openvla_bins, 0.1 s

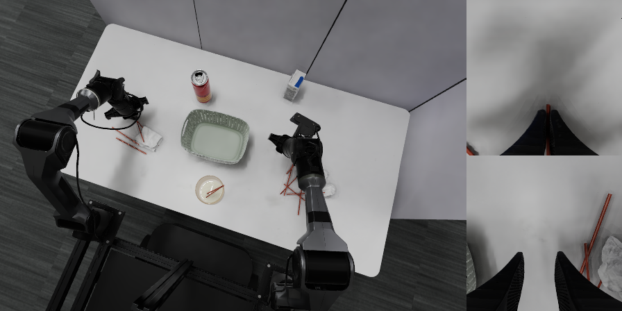R 167 -28 855, 0 -8 100, 89 45 4, 24. L -355 -143 988, 0 22 97, 91 -39 9, 2. Camera 945, 0 -22 -98

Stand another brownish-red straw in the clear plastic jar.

138 127 134 120 129 136 61 129 127 123 129 129 129 0
